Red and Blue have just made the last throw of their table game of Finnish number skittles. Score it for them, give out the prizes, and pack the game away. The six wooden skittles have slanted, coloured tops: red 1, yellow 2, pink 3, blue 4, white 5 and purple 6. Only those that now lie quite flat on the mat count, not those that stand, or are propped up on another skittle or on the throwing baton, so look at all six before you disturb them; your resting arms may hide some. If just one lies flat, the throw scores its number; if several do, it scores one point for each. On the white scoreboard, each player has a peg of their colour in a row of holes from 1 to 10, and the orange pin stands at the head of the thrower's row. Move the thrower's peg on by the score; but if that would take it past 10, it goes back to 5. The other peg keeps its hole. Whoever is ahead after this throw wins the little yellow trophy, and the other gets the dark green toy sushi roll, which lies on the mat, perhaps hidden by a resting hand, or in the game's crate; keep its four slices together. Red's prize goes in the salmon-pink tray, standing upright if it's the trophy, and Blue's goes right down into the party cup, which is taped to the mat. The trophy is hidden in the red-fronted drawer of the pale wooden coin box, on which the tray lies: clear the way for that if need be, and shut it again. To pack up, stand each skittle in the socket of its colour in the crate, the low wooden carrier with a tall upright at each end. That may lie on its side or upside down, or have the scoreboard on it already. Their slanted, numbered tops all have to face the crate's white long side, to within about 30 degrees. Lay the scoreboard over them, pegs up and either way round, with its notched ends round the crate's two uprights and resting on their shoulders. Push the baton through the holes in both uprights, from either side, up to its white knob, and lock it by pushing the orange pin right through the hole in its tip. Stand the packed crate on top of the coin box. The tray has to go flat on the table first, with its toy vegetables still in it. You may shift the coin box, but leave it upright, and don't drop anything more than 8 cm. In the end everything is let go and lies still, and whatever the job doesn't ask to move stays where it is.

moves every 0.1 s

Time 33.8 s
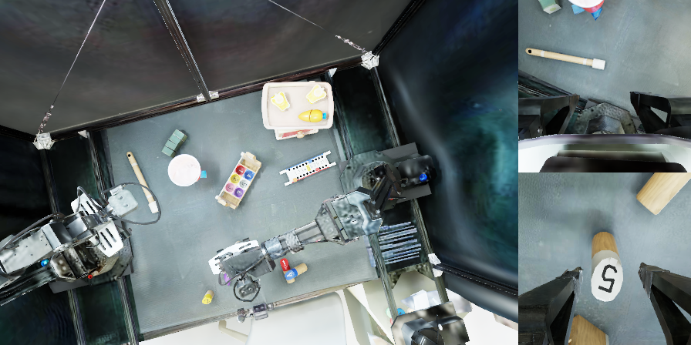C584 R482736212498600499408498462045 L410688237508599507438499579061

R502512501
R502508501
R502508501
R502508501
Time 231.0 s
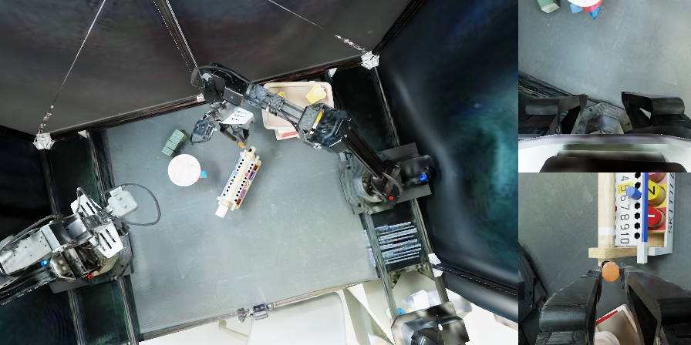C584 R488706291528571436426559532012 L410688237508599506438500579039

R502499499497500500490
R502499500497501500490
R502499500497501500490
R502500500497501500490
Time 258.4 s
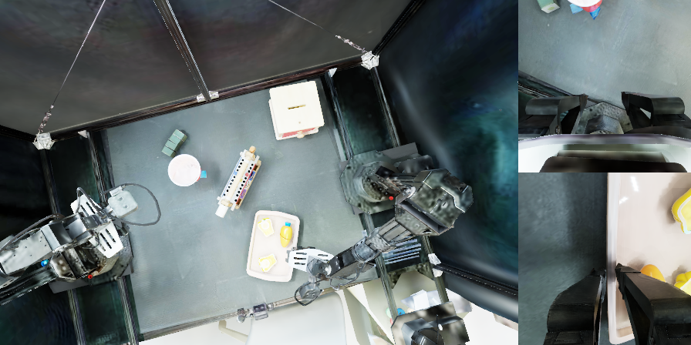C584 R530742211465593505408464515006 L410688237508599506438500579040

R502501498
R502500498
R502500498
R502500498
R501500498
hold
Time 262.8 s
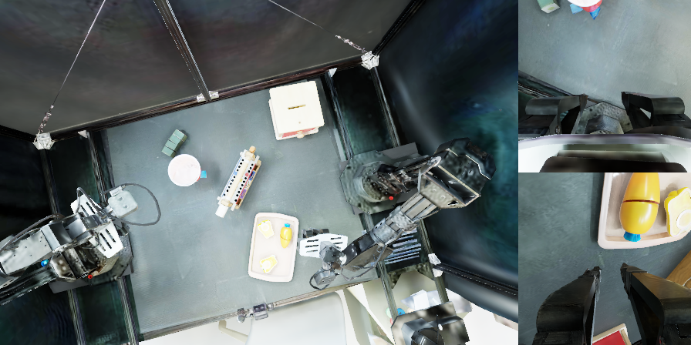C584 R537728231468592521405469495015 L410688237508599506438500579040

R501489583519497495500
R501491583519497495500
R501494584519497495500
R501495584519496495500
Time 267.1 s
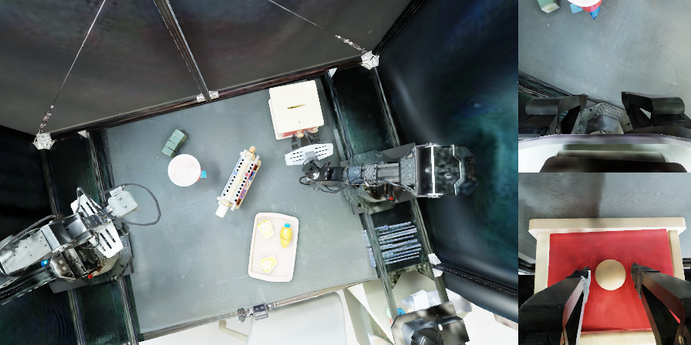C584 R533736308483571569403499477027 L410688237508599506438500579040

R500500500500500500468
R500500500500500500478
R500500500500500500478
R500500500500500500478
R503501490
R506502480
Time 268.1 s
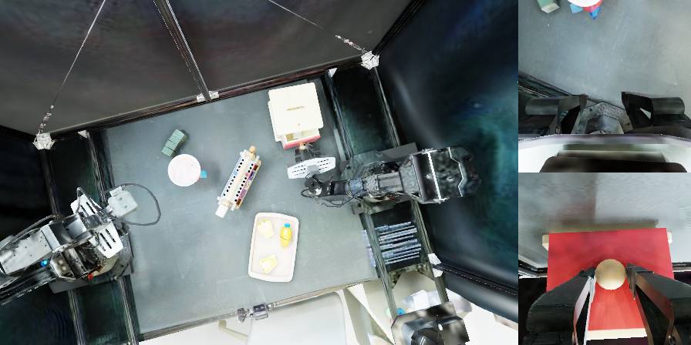C584 R535737296483571569403499477023 L410688237508599506438500579040

R509503478
R509503481500500498490
R509503482
R510503481
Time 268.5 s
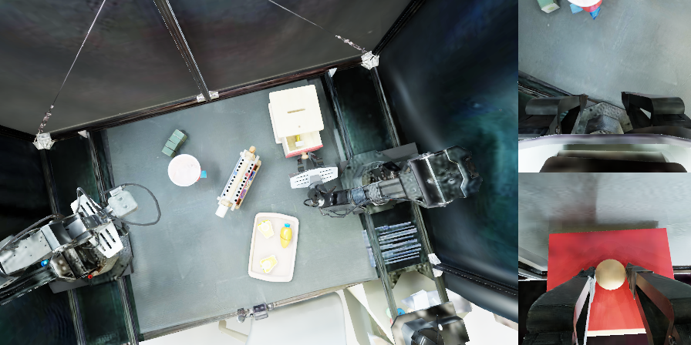C584 R537737289483571568403499476023 L410688237508599506438500579040

R507502487
R506502489
R505502490
R505502490
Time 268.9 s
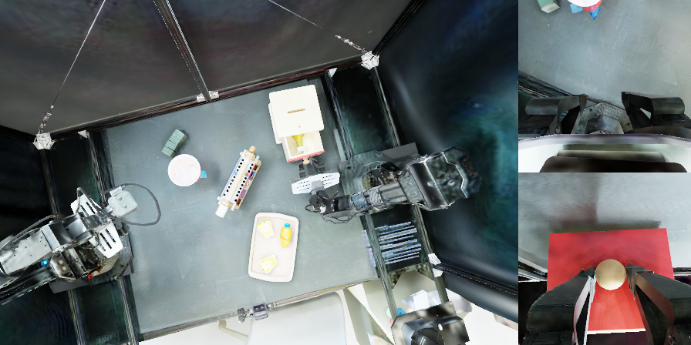C584 R539737285483571568403499477023 L410688237508599506438500579040

R505502490
R505502491
R505503491
R505502491
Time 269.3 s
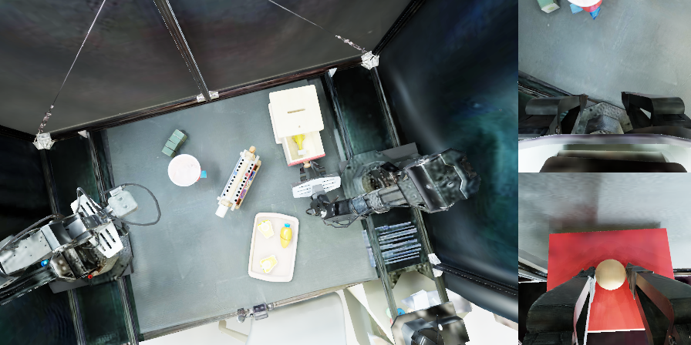C584 R539737282483571568403499477023 L410688237508599506438500579040

R505502494
R504502497
R503502499
R503502499
R503502500
R503502500
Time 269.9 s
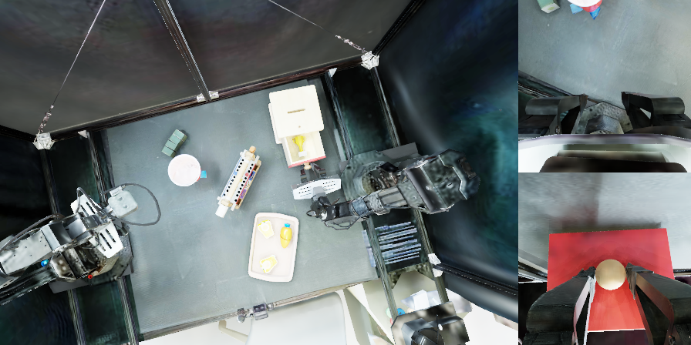C584 R540738281483571569403499477023 L410688237508599506438500579040

R503502500
R502501499
R502501500
R502501500
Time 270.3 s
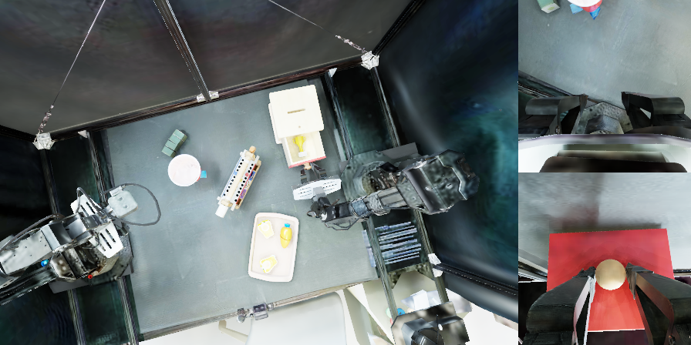C584 R540738281483571569403500476023 L410688237508599506438500579040

hold
hold
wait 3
R501500498
R501500495
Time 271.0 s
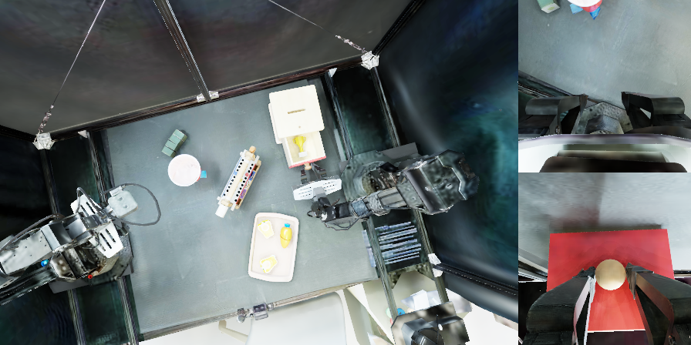C584 R540738280484571569403501476023 L410688237508599506438500579040

R501500493
R501500493
R500500492
R500500492
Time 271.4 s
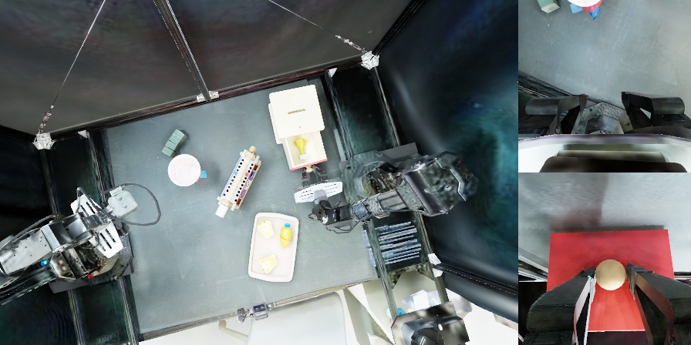C584 R541738278484571569403502476023 L410688237508599506438500579040

R499499494
R498499496
R498499498
R498499498
R497499499
R497499499
R498499499
R498499499
R497499499
R498499499
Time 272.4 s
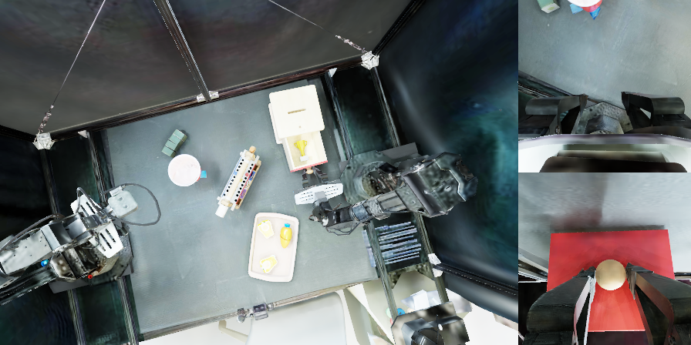C584 R541738277484571569403501477023 L410688237508599506438500579040

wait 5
R499500500501500501522
R499500500500499501522
R500500499500499500518
hold
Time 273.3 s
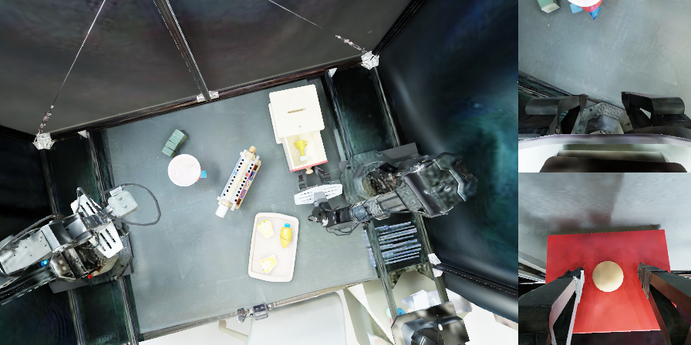C584 R541738277483571569403499477043 L410688237508599506438500579040

hold
R502500501
R502500501
R503493494499499500500
R505485487498498501500
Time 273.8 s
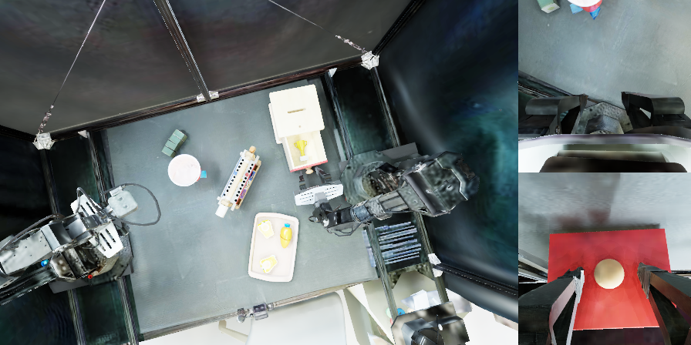C584 R541737276483571568403500476043 L410688237508599506438500579040

R506480481497496503500
R505478477496495504500
R504480480494503505500
R503483484492511506500
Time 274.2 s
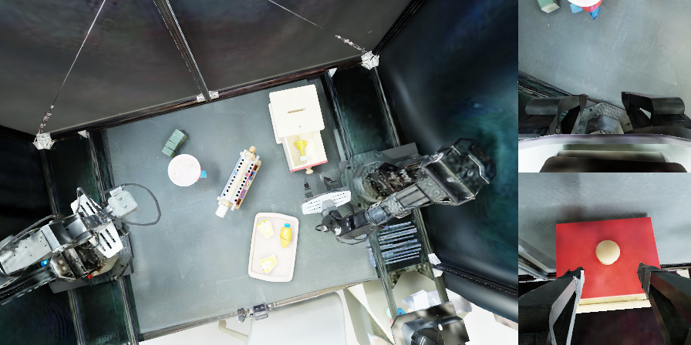C584 R544730269479574564403494475043 L410688237508599506438500579040

R501486492489523509500
R499487498487532513500
R497488505486540515500
R496489508486543515500
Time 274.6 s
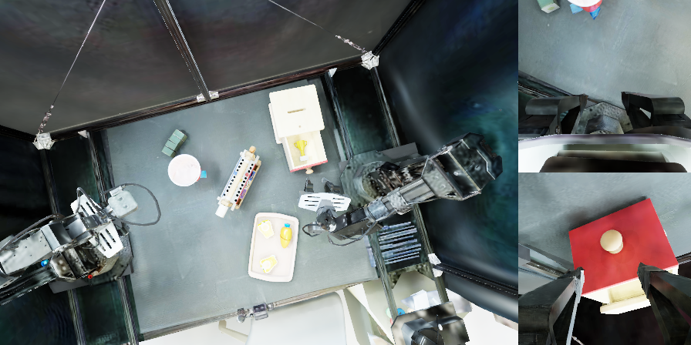C584 R544726269491580559403479514043 L410688237508599506438500579040

R495490511486544516500
R495490512486544516500
R494490513487544516500
R493491513488544516500
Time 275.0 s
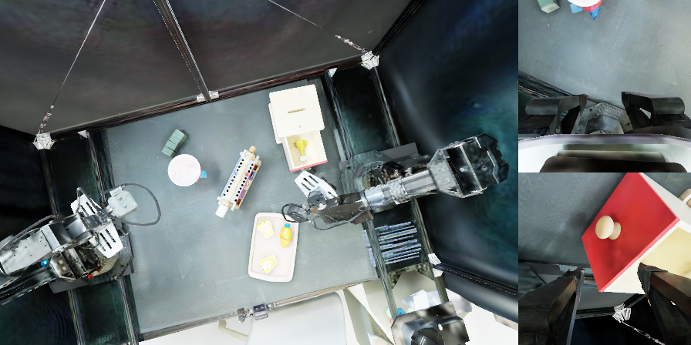C584 R544723273504588547429470564043 L410688237508599506438500579040

R492492514489545516500
R491492515489545516500
R491492516490545516500
R490492516491545516500
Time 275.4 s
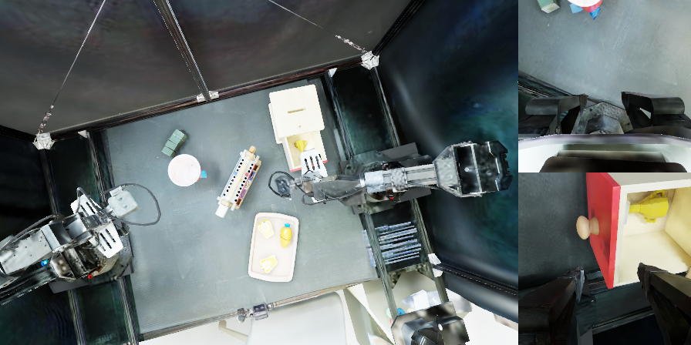C584 R543721278511594532479471593043 L410688237508599506438500579040

R490493516491545516500
R489494517492546516500
R489494518492546516500
R489495518492546516500
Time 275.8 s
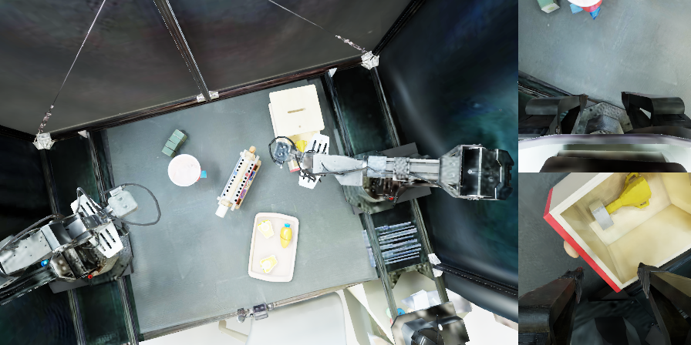C584 R541720283508598517536481591043 L410688237508599506438500579040

R488496518492545516500
R489497519492546515500
R489499517493545515500
R489500516493544515500
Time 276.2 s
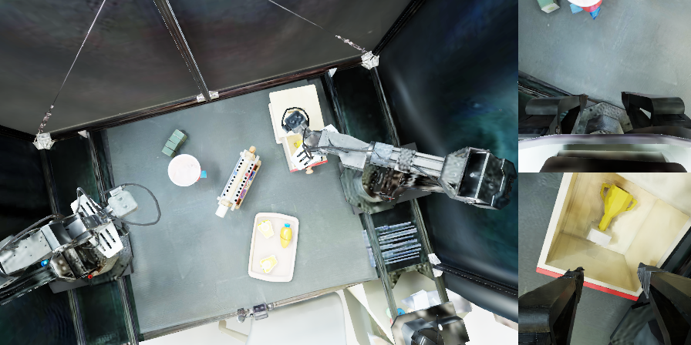C584 R539720289498600506581498559043 L410688237508599506438500579040

R491503513494537513500
R495506510494532510500
R497507506496523507500
R497506504497517506500
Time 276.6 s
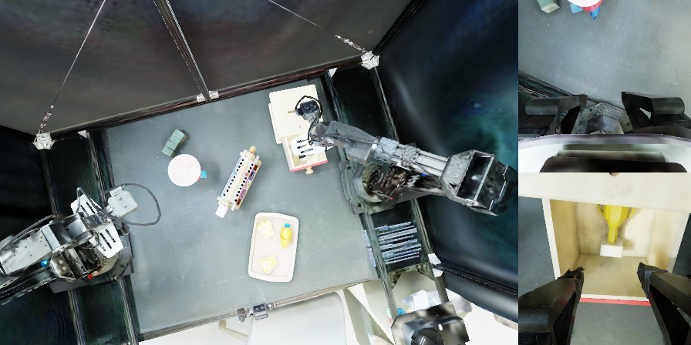C584 R537722291489599502596510528043 L410688237508599506438500579040

R498503503499509504500
R499502503499505502500
R499500503
R499500503
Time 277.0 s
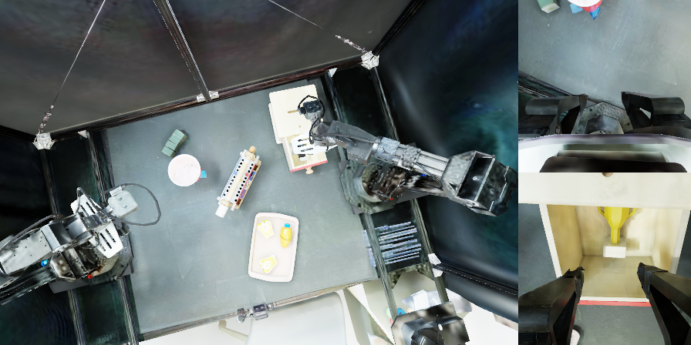C584 R537722291487599502596512524043 L410688237508599506438500579040

R499500503
R499500503
R499500503
R499500502
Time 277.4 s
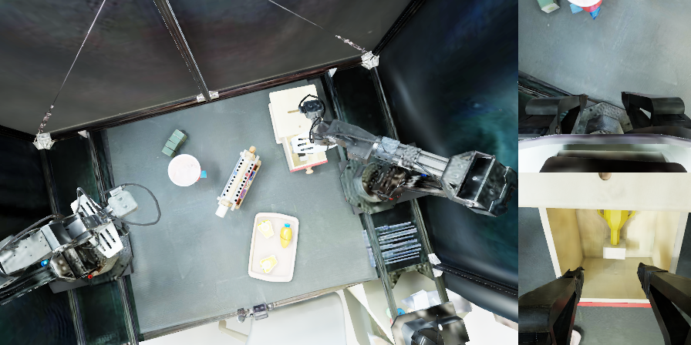C584 R537722292487599502597512522043 L410688237508599506438500579040

hold
hold
hold
R499507500500501499479
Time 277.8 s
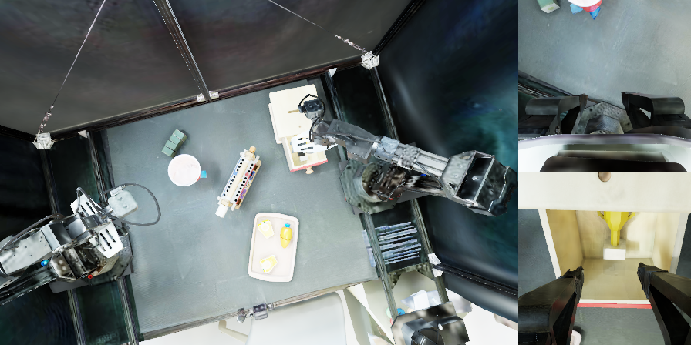C584 R537723292487599502597512522039 L410688237508599506438500579040

R500515500499502497479
R501521499499501495488
R502525499498500494500
R502526498498499494500
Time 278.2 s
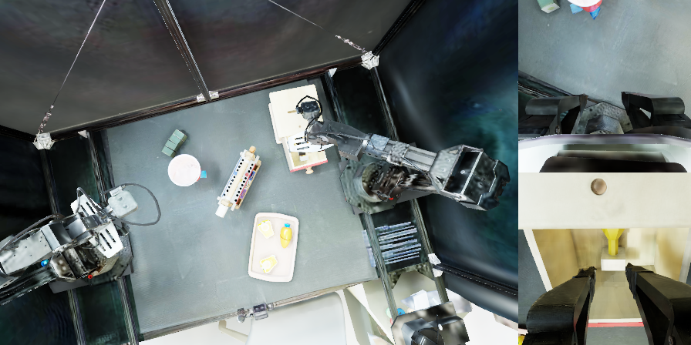C584 R537729293492600500598508519023 L410688237508599506438500579040

R501526498498499494500
R501525497498499495500
R502522497498499495500
R502517497499498496500
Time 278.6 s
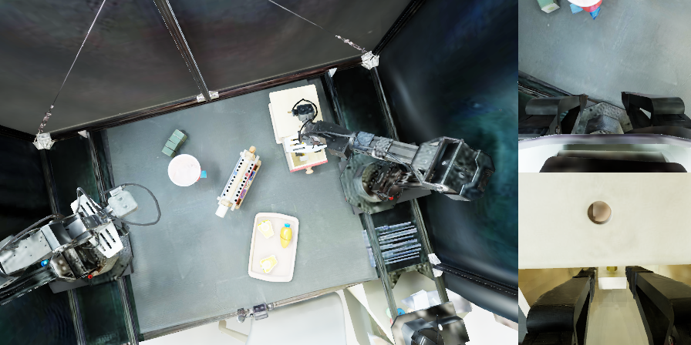C584 R537737293498600498598503518023 L410688237508599506438500579040

R502511497499498498500
R501509497499498498500
R502509497
R501509497
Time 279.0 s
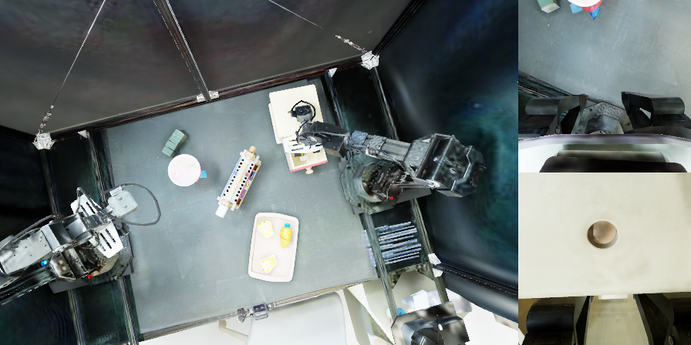C584 R537740293500600497598501518023 L410688237508599506438500579040

R501509497499498498500
R502509497499498498500
R501508497
R501505497
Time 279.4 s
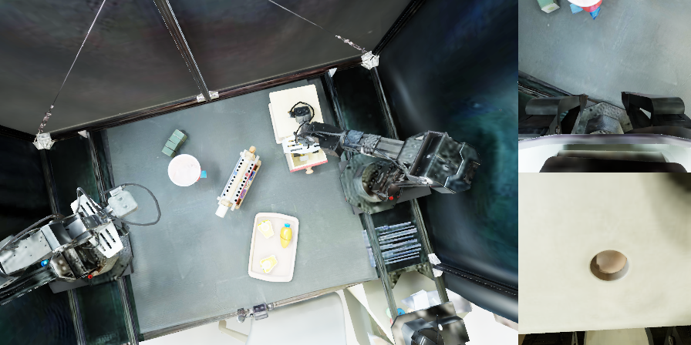C584 R537743293501600496598500518023 L410688237508599506438500579040

R501503497
R502501497
R502501497
R502501496
R502501496
R502500497
